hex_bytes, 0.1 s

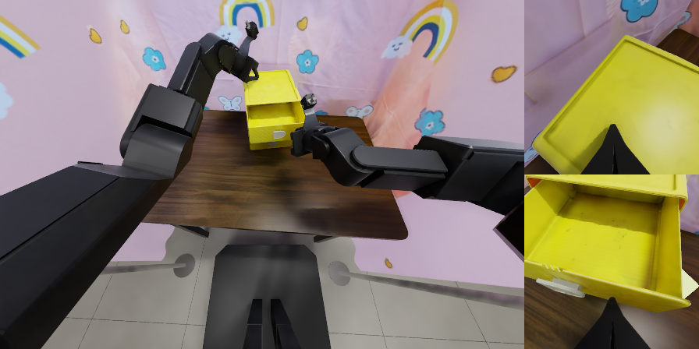R 101 334 332, -30 60 74, 93 1 37, 0. L -20 279 572, 58 63 51, 66 1 -75, 0. Base. Camera 512, 0 86 50, 100 0 0

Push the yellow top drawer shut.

8688228928077B47ECFFF8008008007F7801804FFF800800800
